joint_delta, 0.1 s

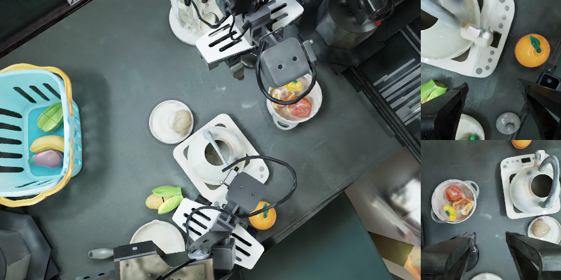R joints -11 -10 14 18 87 -95, -9 -162 214, -31 2 -95, 11 99 -1, 35. L joints -27 21 -3 13 59 -57, -191 18 102, 8 -29 -95, -92 -39 4, 62. Camera -125 3 703, 11 -8 -99, -58 -82 0

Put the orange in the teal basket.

R500500500500500500501 L481539435519518460501
